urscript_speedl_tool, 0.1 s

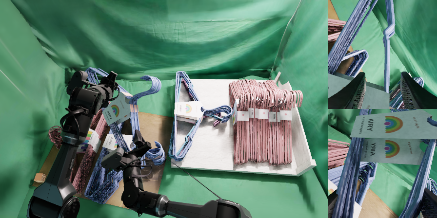R -180 690 321, -21 19 96, 82 -50 28, 79. L -237 563 453, -10 68 72, 55 -57 61, 39. Camera 910, -7 84 54, 100 8 0

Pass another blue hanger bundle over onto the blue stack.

speedl(in_tool([0.000, 0.000, 0.000, 0.00, 0.00, 0.00]), a=5) # right
rq_move(156) # right
speedl(in_tool([0.000, 0.000, 0.000, 0.00, 0.00, 0.00]), a=5) # left
rq_move(153) # left
